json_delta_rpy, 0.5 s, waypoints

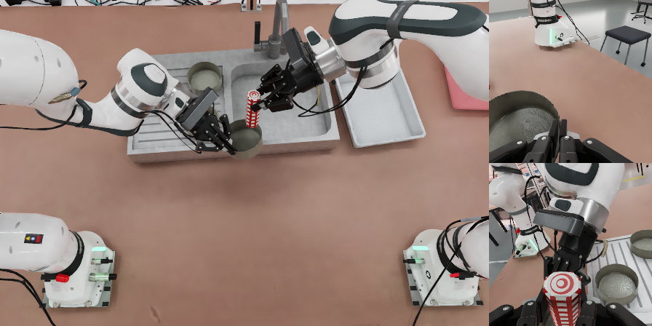R 348 12 316, -23 85 -47, 96 13 -24, 38. L 267 74 195, -48 -71 -52, -83 56 0, 7. Camera -99 33 1037, 36 1 -93, 0 -100 -1

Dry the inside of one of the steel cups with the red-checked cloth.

{"right": {"position": {"x": -10.8, "y": -94.4, "z": 2.4}, "rotation": {"roll": -15.1, "pitch": 6.6, "yaw": -11.5}, "grip": 0.00}, "left": {"position": {"x": -0.2, "y": 0.1, "z": -0.1}, "grip": 0.00}}
